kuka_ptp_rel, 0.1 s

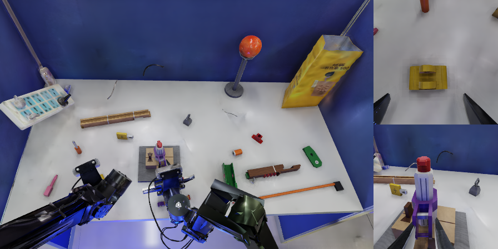R joints 57 125 38 83 41 1, 343 3 72, 96 26 -9, 26 -96 1, 20. L joints -39 83 40 -28 -36 -61, 279 210 50, 54 30 -79, 48 -88 0, 86. Camera -2 9 853, 54 -10 -84, -6 -99 8

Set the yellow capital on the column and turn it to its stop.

R: PTP_REL {A1 0.09, A2 0.25, A3 -0.01, A4 0.48, A5 0.20, A6 -0.01}
R: GRIP(9.8)
L: GRIP(86.9)
